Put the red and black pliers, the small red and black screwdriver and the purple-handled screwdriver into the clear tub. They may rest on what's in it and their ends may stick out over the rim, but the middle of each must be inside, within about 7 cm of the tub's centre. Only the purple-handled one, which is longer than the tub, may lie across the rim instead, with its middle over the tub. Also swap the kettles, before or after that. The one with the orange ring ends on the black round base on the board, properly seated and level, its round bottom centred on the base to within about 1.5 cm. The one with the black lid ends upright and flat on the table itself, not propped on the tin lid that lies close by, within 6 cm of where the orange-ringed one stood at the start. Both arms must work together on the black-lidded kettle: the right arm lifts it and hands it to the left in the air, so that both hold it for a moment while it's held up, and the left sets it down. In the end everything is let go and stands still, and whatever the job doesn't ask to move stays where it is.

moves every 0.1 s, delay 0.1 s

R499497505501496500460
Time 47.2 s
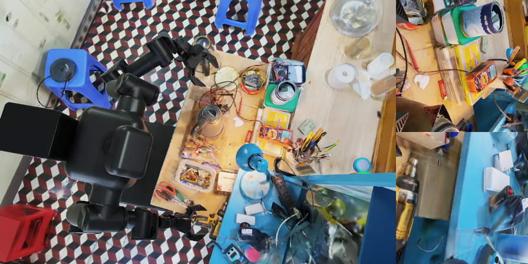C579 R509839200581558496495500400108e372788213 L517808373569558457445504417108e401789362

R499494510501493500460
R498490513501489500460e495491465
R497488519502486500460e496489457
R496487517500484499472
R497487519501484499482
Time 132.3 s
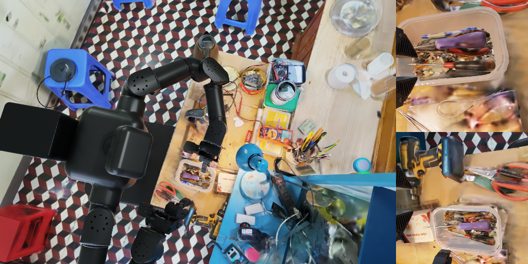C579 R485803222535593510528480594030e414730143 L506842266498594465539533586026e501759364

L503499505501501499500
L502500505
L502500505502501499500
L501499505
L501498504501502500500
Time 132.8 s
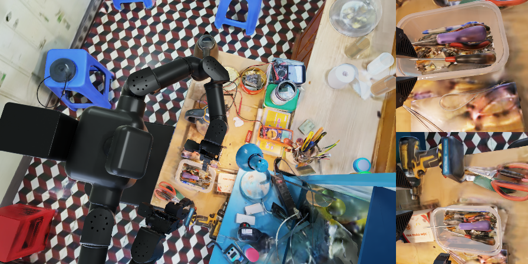C579 R485803222535593510528480594030e414730143 L508842268499594467541531586026e502758364

L501499504
L503499504501501499500
L502499505
L502499505
L502500505501501499500
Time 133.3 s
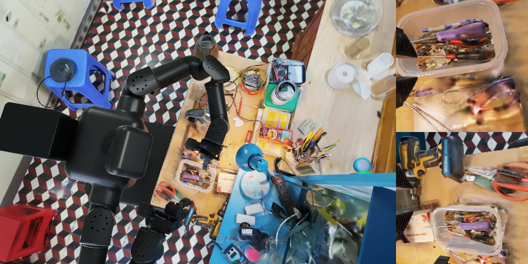C579 R485803222535593510528480594030e414730143 L508841270499595468543530585026e502757365

L502499504501502499500
L501499505
L502500503
L501500502
hold
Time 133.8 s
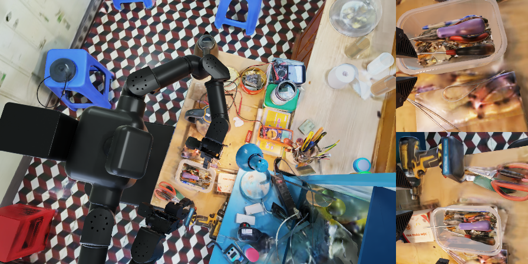C579 R485803222535593510528480594030e414730143 L509840271499595468544529585026e502757364

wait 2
L500507504502504498500e502500495
L503523512507514494500e506502487
L506538523513524490500e509503476
L512543534518527488500e510503472
L517537537518525489500e508502474
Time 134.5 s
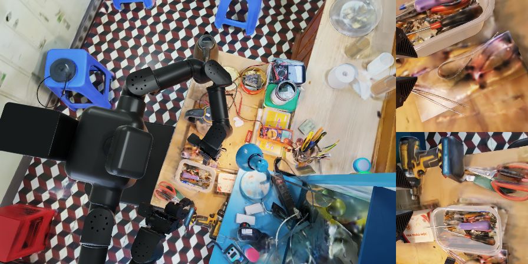C579 R485803222535593510528480594030e414730143 L512854281506599485571507570026e505757359

L514523527513517493500e505501482
L506509512506506498500e502500492
L501502502
hold
hold
